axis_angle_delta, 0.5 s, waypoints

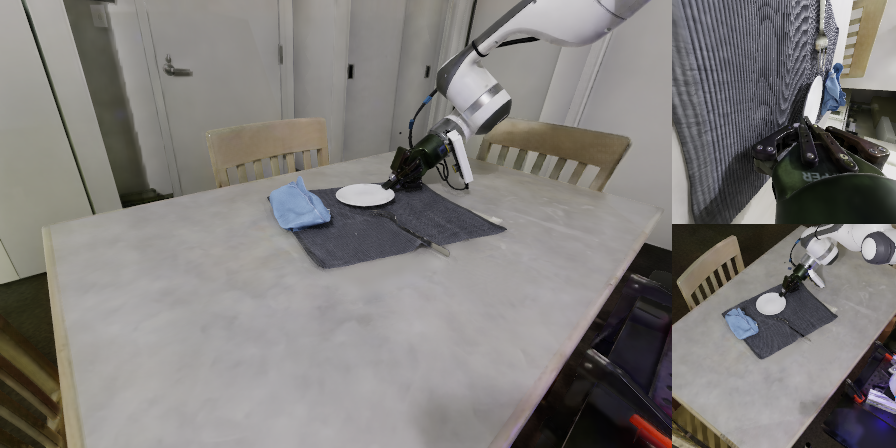R 686 -92 26, 20 80 -56, 15 54 83, 5. Camera 201 509 310, 66 -59 -46, -65 -76 4

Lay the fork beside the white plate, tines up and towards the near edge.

position: -0.1 -0.5 -0.1; rotation: 0.68 -0.73 -0.03 0.5; gripper: 2.2
